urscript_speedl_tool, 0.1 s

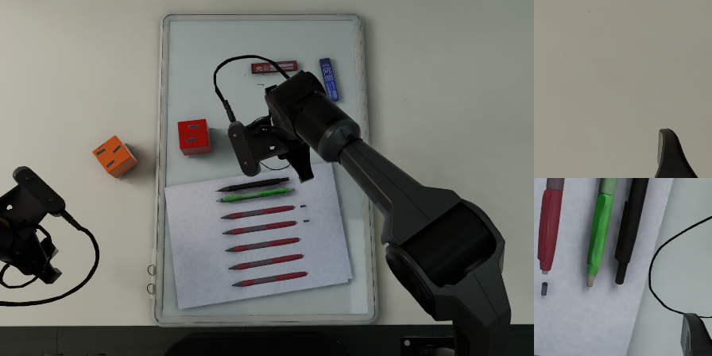R 40 785 215, -2 100 3, -36 -3 93, 15. L -343 741 44, 1 100 -1, 75 -1 -66, 40. Camera 865, 1 98 20, 100 -1 0

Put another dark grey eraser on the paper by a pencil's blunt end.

speedl(in_tool([-0.009, 0.060, 0.013, -0.06, -0.01, -0.12]), a=5) # right
rq_move(214) # right
speedl(in_tool([0.000, 0.000, 0.000, 0.00, 0.00, 0.00]), a=5) # left
rq_move(154) # left
